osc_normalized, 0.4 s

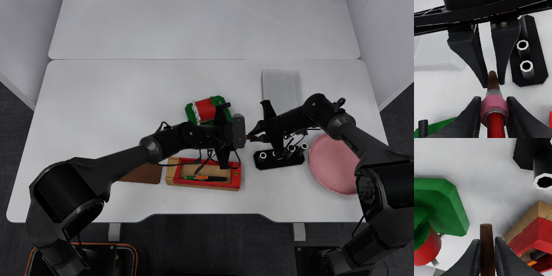R 341 -139 116, 8 56 -83, -95 -21 -23, 12. L 322 -90 154, 31 -65 -69, -93 -6 -36, 21. Camera -4 -4 876, 41 0 -91, 0 -100 0

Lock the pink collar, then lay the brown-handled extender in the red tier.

[0.010, -0.008, 0.001, 0.000, 0.000, 0.000, 1.00, 0.004, 0.001, 0.003, 0.010, -0.022, -0.034, 0.23]
